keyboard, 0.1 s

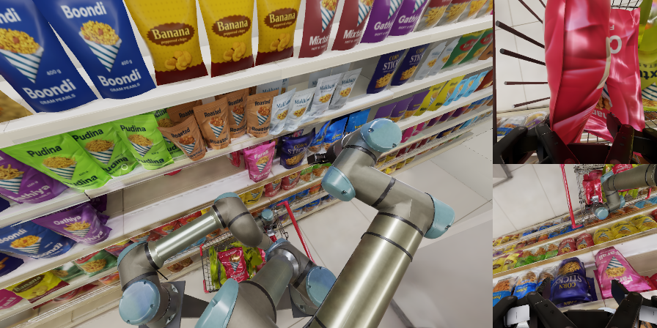R 279 547 454, -3 87 48, -100 0 -7, 87. L 132 1416 499, 7 100 1, -96 7 -26, 75. Camera 972, -1 77 63, 100 2 0

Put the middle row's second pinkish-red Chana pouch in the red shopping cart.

-
